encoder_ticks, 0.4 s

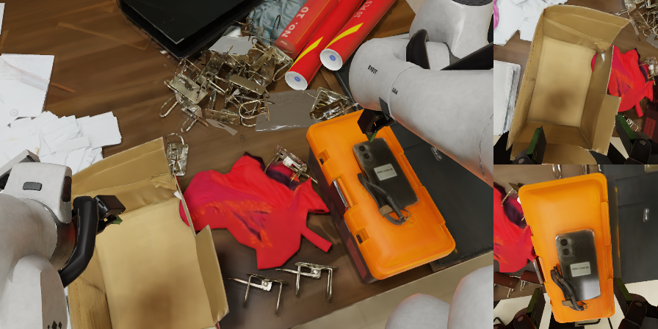R joints -53 -16 36 -145 13 131 -24, 419 -427 302, 0 0 -100, -3 -100 0, 87. L joints -4 -44 -21 -161 -22 136 -29, 360 137 381, 29 -14 -95, 35 -90 24, 88. Camera 73 -13 1049, 44 -15 -89, -33 -94 0
1444,1862,2456,401,2193,3538,1780,87,1998,1551,1814,217,1794,3598,1712,88

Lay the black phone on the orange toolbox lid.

done
